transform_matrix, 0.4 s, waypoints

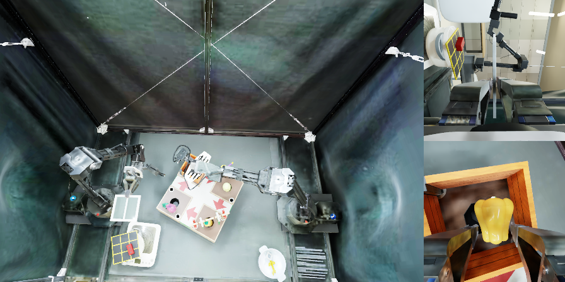R 176 29 112, 32 8 -94, 77 -60 21, 39. L 8 317 202, -100 0 1, 1 0 100, 4. Camera -220 -21 1244, 43 -1 -90, 3 -100 3
right matrix: 0.546 0.773 0.322 0.176 0.798 -0.597 0.080 0.029 0.255 0.213 -0.943 0.112; gripper: 0.039
left matrix: 0.001 0.012 -1.000 0.008 -1.000 -0.002 -0.001 0.317 -0.002 1.000 0.012 0.202; gripper: 0.004

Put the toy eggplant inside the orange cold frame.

right matrix: 0.546 0.773 0.322 0.176 0.798 -0.597 0.079 0.030 0.254 0.214 -0.943 0.111; gripper: 0.052
left matrix: 0.001 0.012 -1.000 0.008 -1.000 -0.003 -0.001 0.317 -0.003 1.000 0.012 0.202; gripper: 0.000
